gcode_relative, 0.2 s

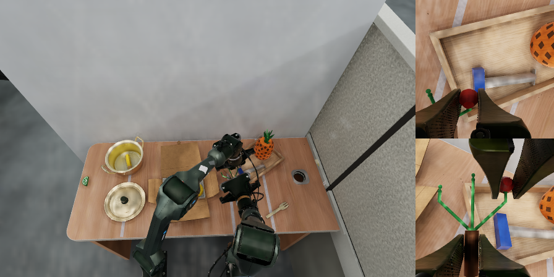R 284 -166 65, 78 10 -61, 32 -91 26, 14. L 351 -173 99, 16 -21 -97, 34 -91 25, 18. Camera -122 -37 1001, 56 -2 -83, -3 -100 0

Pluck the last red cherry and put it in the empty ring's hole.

T1 G91 G1 X1.3 Y0.1 Z0.9 A0.0 B-0.3 C0.0 S9.3
T2 G91 G1 X6.6 Y3.7 Z7.1 A-0.9 B-1.7 C2.0 S14.5
